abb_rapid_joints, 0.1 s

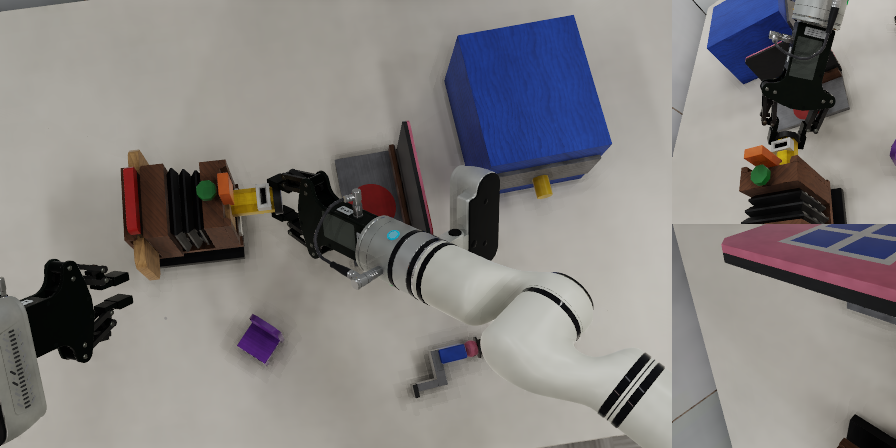R joints 22 121 -122 -71 -144 -22 285, 423 41 82, 58 60 -56, -71 2 -71, 32. L joints -38 -45 171 101 158 -15 -184, 332 204 171, 38 -57 -73, -87 4 -49, 16. Camera 168 24 921, 26 -4 -97, -14 -99 0
T_ROB_R: MoveAbsJ [21.6,121.3,-122.4,-70.9,-143.6,-21.6,285.2], vmax, fine, tool0;
T_ROB_R: g_MoveTo 31.7;
T_ROB_L: MoveAbsJ [-38.2,-44.7,171.1,101.1,157.6,-15.4,-183.5], vmax, fine, tool0;
T_ROB_L: g_MoveTo 16.5;

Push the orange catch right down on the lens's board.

T_ROB_R: MoveAbsJ [22.4,120.7,-123.4,-69.5,-142.9,-20.2,285.2], vmax, fine, tool0;
T_ROB_R: g_MoveTo 15.2;
T_ROB_L: g_MoveTo 15.5;
